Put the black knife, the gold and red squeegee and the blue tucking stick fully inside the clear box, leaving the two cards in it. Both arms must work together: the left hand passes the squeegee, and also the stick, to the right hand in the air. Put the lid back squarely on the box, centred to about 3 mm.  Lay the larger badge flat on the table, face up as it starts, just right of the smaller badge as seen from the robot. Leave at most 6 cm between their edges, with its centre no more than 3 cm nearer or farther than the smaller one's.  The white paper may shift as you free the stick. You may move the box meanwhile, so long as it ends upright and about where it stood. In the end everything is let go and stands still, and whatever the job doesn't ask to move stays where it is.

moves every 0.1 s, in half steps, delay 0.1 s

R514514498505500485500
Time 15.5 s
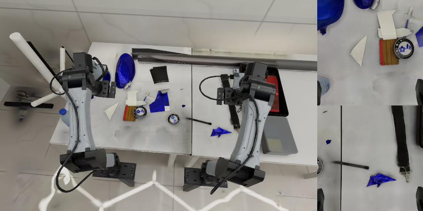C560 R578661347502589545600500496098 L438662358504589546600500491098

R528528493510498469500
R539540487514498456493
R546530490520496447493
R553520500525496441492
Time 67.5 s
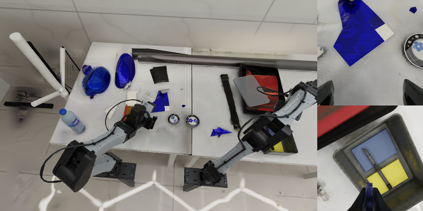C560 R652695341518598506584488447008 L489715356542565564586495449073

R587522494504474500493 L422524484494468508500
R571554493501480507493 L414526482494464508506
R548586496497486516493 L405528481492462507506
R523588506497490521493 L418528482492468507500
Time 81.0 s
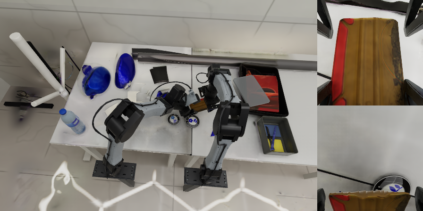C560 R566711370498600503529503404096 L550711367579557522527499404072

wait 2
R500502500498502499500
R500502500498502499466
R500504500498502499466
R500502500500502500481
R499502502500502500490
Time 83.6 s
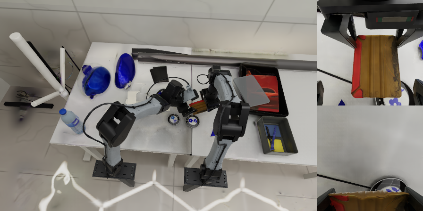C560 R569713368498600500527501404072 L546701367581554524528501404093

R574468477509506495490 L465508480496504505500
R573468474508504493490 L466494482
R584470466505506494490 L465486484
R570472473505506494490 L469482486
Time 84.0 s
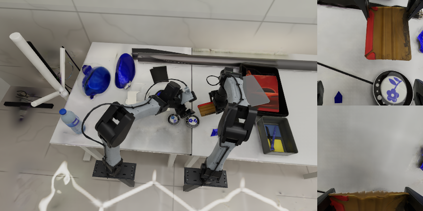C560 R580711364498600502523502403072 L543703366579557522527500404093

R571472471505504494490 L469482486
R572472467503504493490 L467486485
R584470462504504491490 L466488482
R569472466503504493490 L470490484
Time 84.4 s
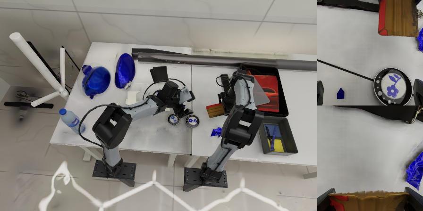C560 R591710360499600503520503402072 L541702366580556523527500404093

R569470466503504493490 L470488484
R571470465503504493490 L468488483
R582468461503506493490 L466488482
R570466468504506491490 L470488484
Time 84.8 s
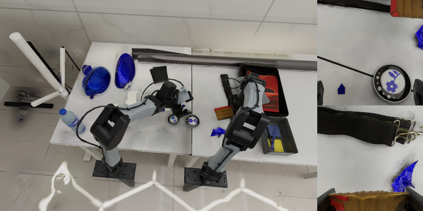C560 R601709356500600503517503401072 L539702365580556522527500404093

R571464471504504491490 L470488484
R574464473504502491490 L468490483
R588464468506504492490 L465490481
R572472472504506491490 L471490482
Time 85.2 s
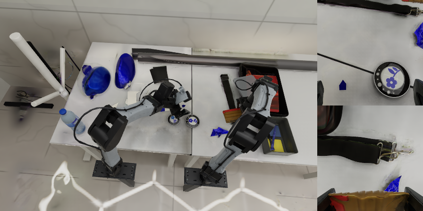C560 R612706351502600505514505401072 L537701365580556523527500404093

R569482470501504494490 L471490482
R572488469501504494490 L471490482
R587488470501504494490 L465492481
R572492472500506496490 L471492482
